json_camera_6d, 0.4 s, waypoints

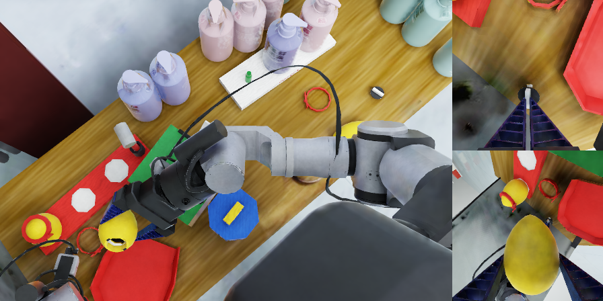R -213 156 933, -77 46 45, 64 55 54, 76. L -360 345 1050, -20 17 96, 97 19 17, 7. Camera 1135, 0 -20 -98
{"right": {"position": [-0.213, 0.156, 0.933], "rotation": [-0.002, -0.703, 0.711, 0.640, 0.545, 0.541], "gripper": 0.076}, "left": {"position": [-0.360, 0.345, 1.050], "rotation": [0.153, -0.967, 0.204, 0.968, 0.188, 0.166], "gripper": 0.007}}

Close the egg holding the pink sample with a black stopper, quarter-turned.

{"right": {"position": [-0.213, 0.156, 0.933], "rotation": [-0.003, -0.703, 0.711, 0.639, 0.546, 0.542], "gripper": 0.061}, "left": {"position": [-0.357, 0.338, 1.021], "rotation": [0.151, -0.969, 0.198, 0.967, 0.186, 0.175], "gripper": 0.000}}
